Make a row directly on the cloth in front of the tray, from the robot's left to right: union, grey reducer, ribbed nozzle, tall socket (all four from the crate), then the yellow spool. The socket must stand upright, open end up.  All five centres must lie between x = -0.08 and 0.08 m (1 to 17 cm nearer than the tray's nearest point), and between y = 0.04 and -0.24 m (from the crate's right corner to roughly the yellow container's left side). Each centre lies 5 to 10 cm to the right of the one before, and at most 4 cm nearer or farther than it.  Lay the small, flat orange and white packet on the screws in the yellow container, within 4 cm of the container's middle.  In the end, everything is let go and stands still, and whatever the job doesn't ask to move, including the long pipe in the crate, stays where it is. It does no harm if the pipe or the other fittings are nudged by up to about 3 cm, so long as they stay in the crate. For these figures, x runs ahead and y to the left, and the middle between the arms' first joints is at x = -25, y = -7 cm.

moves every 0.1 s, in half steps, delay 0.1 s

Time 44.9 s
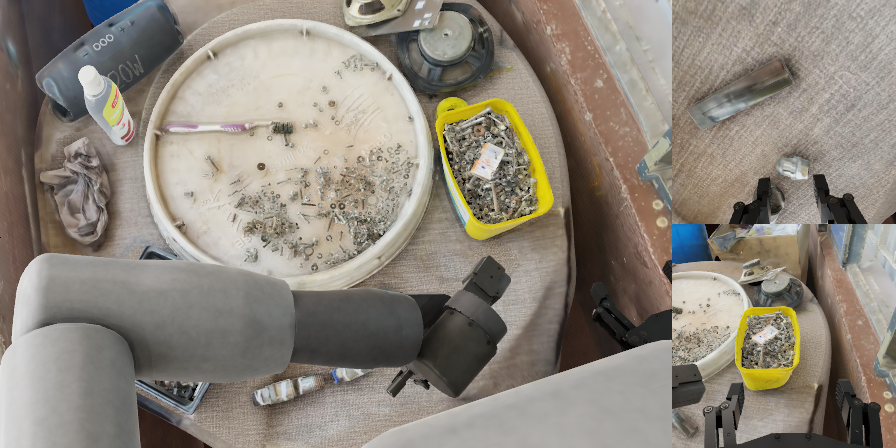C570 R577675299473531591596500529072e615605178 L521723286489599510572515432034e458624276

L454420503503486500500
L422426501503482500500
L414454501502484499500e427430489
L423480500502488499500e442436488
L420492499501488502500
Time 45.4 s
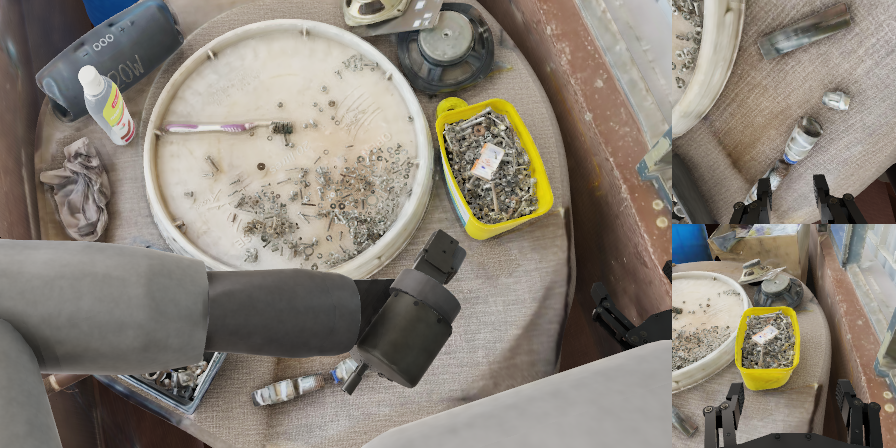C570 R577675299473531591596500529072e615605178 L505707286488599509580515442034e442611274

L445496498501490502500
L446498497501490502500
L435500495500490500500e459468477
L423500497500488500500e450462469
L443498499501492502500
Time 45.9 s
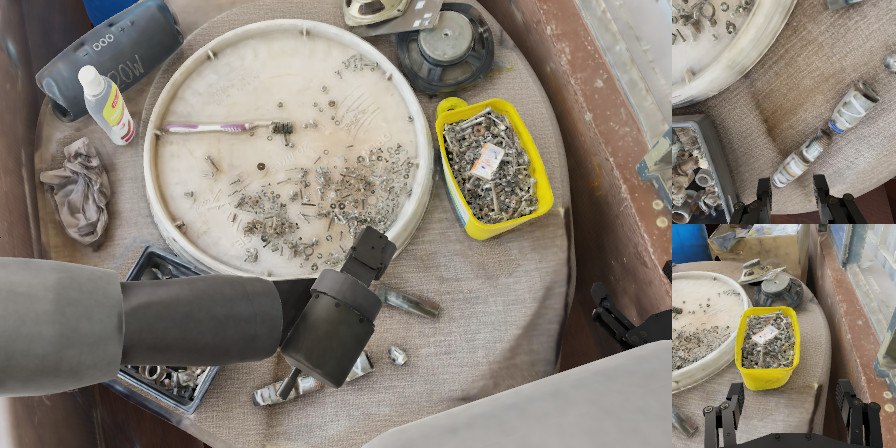C570 R577675299473531591596500529072e615605178 L489707285487599508585515450034e431604268

L445500495500490500500
L435500495500488500500
L422500495500486503500
L448500495498492501500
L448500495500492500500
